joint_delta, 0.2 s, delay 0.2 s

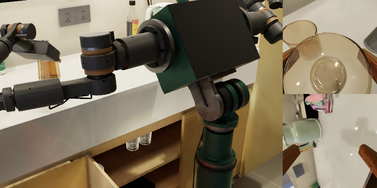R joints 158 -2 91 153 75 -84 -26, 259 -495 177, 77 1 -64, -64 0 -77, 72. L joints -27 19 -20 -122 -99 48 6, 441 344 117, 46 -67 -58, -82 -57 0, 70. Camera -797 886 543, 71 -57 -40, -63 -78 0

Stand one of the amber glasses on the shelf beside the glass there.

L499487475450444516533459
